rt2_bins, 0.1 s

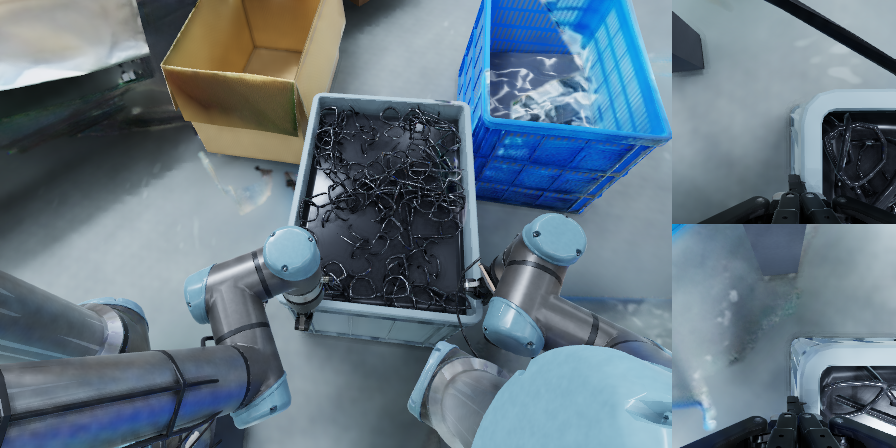R 265 -308 354, 0 0 -100, 11 99 0, 0. L 244 63 352, -1 1 -100, 99 -11 -1, 0. Camera 52 -19 1126, 45 3 -89, 1 -100 -3

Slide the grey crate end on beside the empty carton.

0 128 129 128 128 128 127 255 129 129 128 128 127 127 255
